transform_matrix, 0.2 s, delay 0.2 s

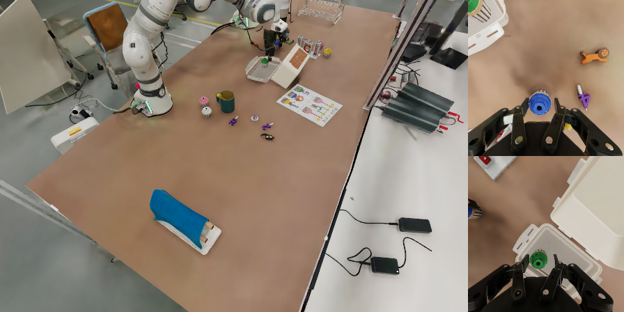R 361 82 64, 3 -1 -100, 65 -76 3, 60. L 321 314 29, 0 0 -100, -88 47 0, 61. Camera 861 -1148 858, -32 50 -81, 86 50 -3
right matrix: 0.757 0.653 0.030 0.361 0.654 -0.757 -0.013 0.082 0.014 0.030 -0.999 0.064; gripper: 0.060
left matrix: -0.474 -0.880 -0.003 0.321 -0.880 0.474 0.002 0.314 0.000 0.003 -1.000 0.029; gripper: 0.061

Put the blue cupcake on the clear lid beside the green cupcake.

right matrix: 0.780 0.626 -0.002 0.374 0.626 -0.780 -0.003 0.026 -0.003 0.001 -1.000 0.108
left matrix: -0.474 -0.880 -0.002 0.323 -0.880 0.474 0.001 0.312 0.000 0.002 -1.000 0.024; gripper: 0.052
